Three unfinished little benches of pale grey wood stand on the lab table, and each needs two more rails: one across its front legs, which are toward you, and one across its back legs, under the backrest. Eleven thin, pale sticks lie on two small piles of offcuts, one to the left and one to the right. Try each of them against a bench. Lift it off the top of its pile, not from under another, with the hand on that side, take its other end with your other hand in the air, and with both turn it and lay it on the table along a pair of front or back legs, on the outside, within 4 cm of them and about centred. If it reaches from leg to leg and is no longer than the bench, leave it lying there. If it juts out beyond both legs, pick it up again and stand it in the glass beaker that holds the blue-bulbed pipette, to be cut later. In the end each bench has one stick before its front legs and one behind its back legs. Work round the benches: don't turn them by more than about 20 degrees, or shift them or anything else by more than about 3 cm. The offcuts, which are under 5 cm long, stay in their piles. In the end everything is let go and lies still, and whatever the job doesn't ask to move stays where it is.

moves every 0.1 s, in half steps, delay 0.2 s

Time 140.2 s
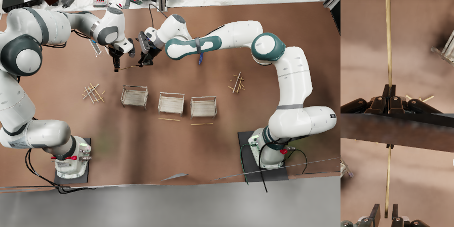C570 R453763421439577481473503596020e599684387 L420763412481594472526477406003e374633349

hold
R500498500500500500487
R500500500500500500487
R513510482495508498491 L509510491493508499497
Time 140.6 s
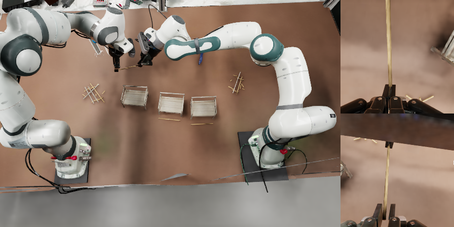C570 R453763421439577480473503596007e599685387 L420763412481594472526477406003e374634349

R524520463487518497500 L518520482487518497497
R544538433480530497500 L536538468477530498497
R554544416474538498500 L545546461470538498497
R554554407474540498496 L549556455469538500497
